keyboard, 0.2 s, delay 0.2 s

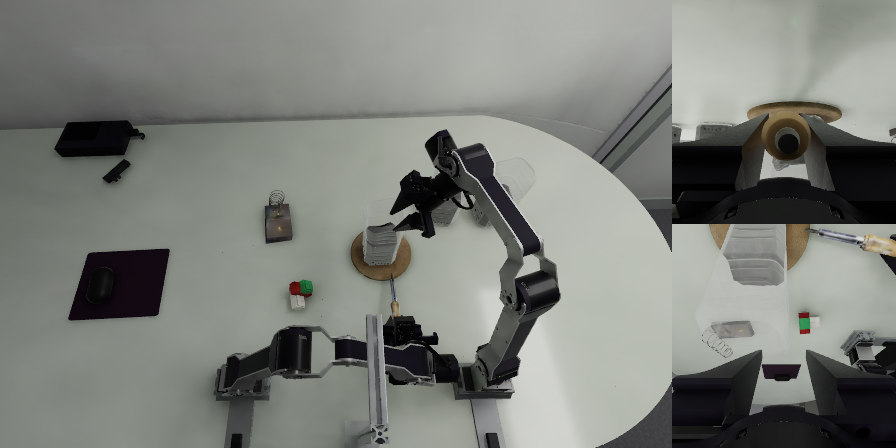R 123 730 444, -59 81 -5, 8 0 -100, 44. L 134 927 268, -1 64 77, -100 1 -2, 24. Camera 989, -2 86 51, 100 2 0

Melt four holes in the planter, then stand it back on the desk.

R> a8 f15 L> x24
